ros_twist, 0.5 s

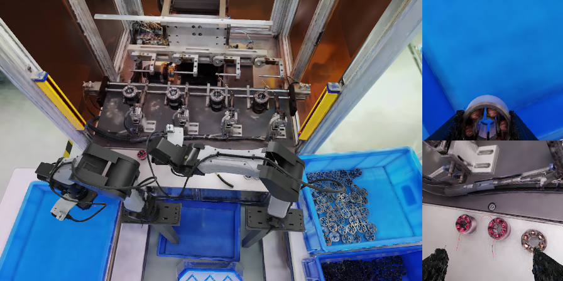R 193 181 255, 56 44 -71, 19 -89 -40, 67. L 18 466 137, -19 14 -97, 44 90 4, 35. Camera -196 6 1076, 47 1 -88, 4 -100 1

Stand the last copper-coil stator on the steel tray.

right_twist: {linear: {x: -0.001, y: -0.035, z: 0.035}, angular: {x: 0.36, y: 0.08, z: 0.01}}
right_gripper: {position: 0.068}
left_twist: {linear: {x: 0.047, y: -0.085, z: 0.073}, angular: {x: -0.17, y: -0.21, z: -0.22}}
left_gripper: {position: 0.024}
